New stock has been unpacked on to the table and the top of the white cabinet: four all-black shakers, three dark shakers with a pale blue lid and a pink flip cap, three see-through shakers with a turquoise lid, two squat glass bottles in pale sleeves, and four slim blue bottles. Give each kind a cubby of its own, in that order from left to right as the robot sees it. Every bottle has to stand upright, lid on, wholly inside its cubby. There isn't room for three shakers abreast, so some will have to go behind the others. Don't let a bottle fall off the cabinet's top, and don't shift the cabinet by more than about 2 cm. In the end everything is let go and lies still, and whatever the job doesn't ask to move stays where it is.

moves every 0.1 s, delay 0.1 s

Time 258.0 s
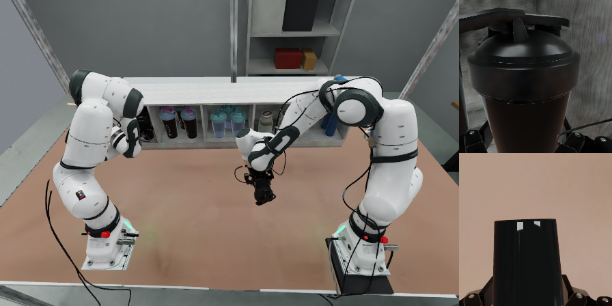C545 R545737421534594491594467503079e599589390 L374709514531522593595501468078e402594406

R501500500500500500509 L499501499500500500508
L500502499
L501502499
L501502499
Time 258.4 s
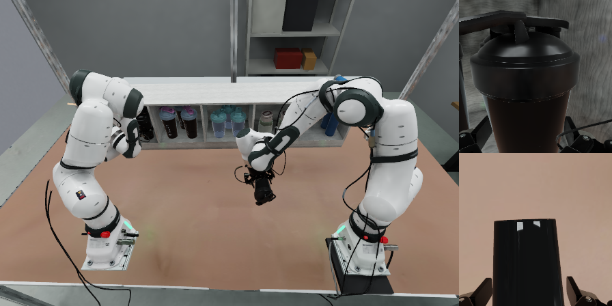C545 R545737421534594491594466503089e599589390 L373709514531521593595501468088e402594407

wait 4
R496487500 L499500498
R491474501 L499500496
R487460502 L498500495
R485449501 L498500493
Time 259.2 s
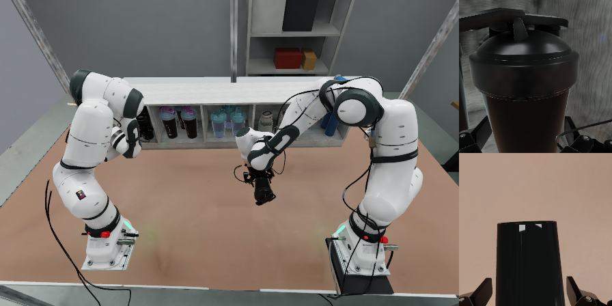C545 R544735422533594492594467503089e600589389 L374710514531521593595500468088e402594407

R484445499 L498500492
R488450498500509500500 L499500491
R492457498501517500500 L499500489
R499462501501524500500 L499499488
